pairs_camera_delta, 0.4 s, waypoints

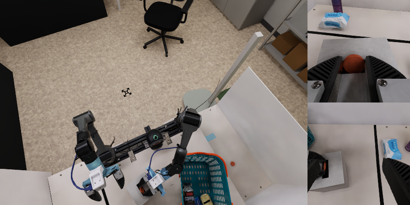R -198 407 761, 37 89 28, -89 42 -19, 93. L -59 483 925, -75 62 21, -54 -77 34, 32. Camera 1352, 0 -42 -91

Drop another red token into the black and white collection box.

R: position x=+0 y=+0 z=+0 rotation rx=-0.1 ry=+0.0 rz=+0.0 | L: position x=-7 y=-8 z=-7 rotation rx=-1.2 ry=-0.6 rz=+1.3 grip=-7
